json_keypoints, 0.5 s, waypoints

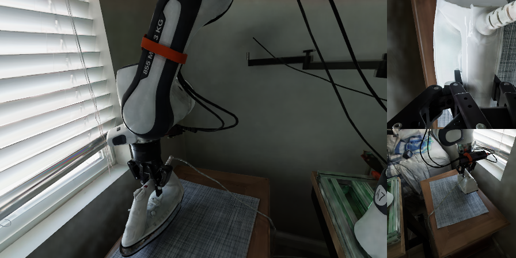R 537 -43 141, 0 1 -100, -99 13 0, 35. Camera 268 344 502, 30 -88 -37, -95 -30 -6
{"arm": {"points": [536.8, -43.8, 260.6, 564.3, -46.7, 140.6, 509.8, -39.5, 140.5]}}

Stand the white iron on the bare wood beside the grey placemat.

{"arm": {"points": [538.1, -45.8, 260.6, 548.4, -46.8, 140.6, 528.3, -44.0, 140.5]}}
